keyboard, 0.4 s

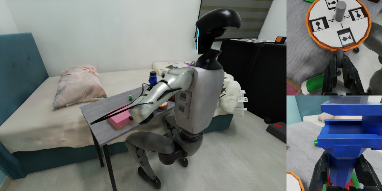R 60 380 821, -98 5 20, 20 -3 98, 40. L 76 430 614, 21 72 66, 96 -1 -29, 10. Camera 563, 0 49 87, 100 0 0

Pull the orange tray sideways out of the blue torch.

R> x40 L> d7 f7 w3 i1 e1 x10
